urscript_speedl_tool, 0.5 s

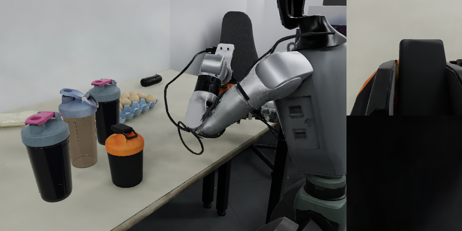R 150 333 905, -94 0 34, 32 -29 90, 79. L 167 237 896, 34 36 87, 92 5 -38, 29. Camera 411, 0 37 93, 100 0 0

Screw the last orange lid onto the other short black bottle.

speedl(in_tool([0.005, -0.027, -0.009, 0.55, 0.25, 0.00]), a=5) # right
rq_move(139) # right
speedl(in_tool([-0.015, 0.040, -0.001, -0.26, -0.02, 0.47]), a=5) # left
rq_move(255) # left
